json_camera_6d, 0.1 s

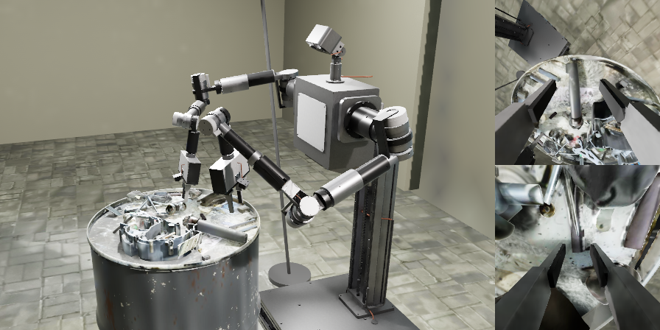R -239 121 2005, -16 95 28, -33 -32 89, 28. L -36 121 1627, 13 89 44, -46 45 -77, 51. Camera 824, 0 -94 -34
{"right": {"position": [-0.239, 0.121, 2.005], "rotation": [-0.931, -0.054, -0.361, -0.326, -0.321, 0.889], "gripper": 0.028}, "left": {"position": [-0.036, 0.121, 1.627], "rotation": [0.877, 0.103, -0.469, -0.462, 0.448, -0.765], "gripper": 0.051}}

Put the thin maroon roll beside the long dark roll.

{"right": {"position": [-0.239, 0.126, 2.007], "rotation": [-0.932, -0.054, -0.358, -0.323, -0.322, 0.890], "gripper": 0.028}, "left": {"position": [-0.036, 0.121, 1.627], "rotation": [0.877, 0.103, -0.469, -0.462, 0.448, -0.765], "gripper": 0.050}}
